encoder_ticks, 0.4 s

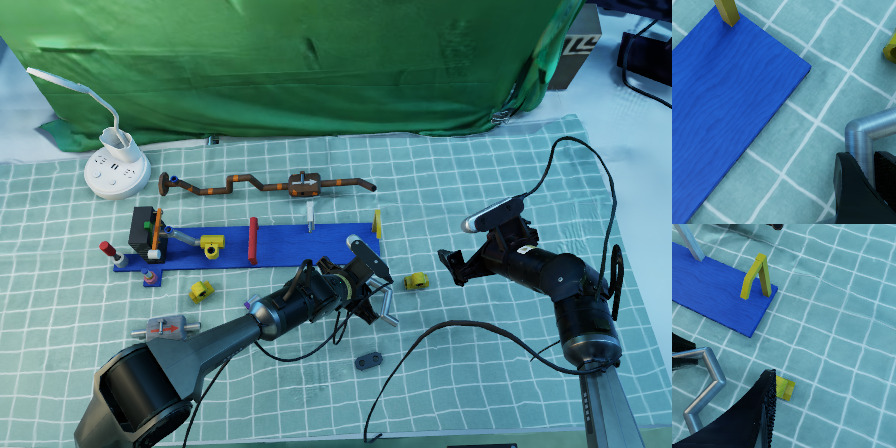R joints -8 76 -55 35 44 -55, 347 -271 191, 57 29 -77, 44 -90 -2, 97. L joints -54 117 -85 4 30 -2, 321 -96 52, 32 -39 -86, -79 -62 -1, 14. Camera 48 -27 902, 43 -3 -90, -3 -100 2
1956,2911,1419,2445,2547,1417,97,1438,3375,1087,2089,2385,2028,14

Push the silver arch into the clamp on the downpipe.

2123,3000,1287,2473,2617,1554,97,1516,3199,1352,2321,2079,1981,0
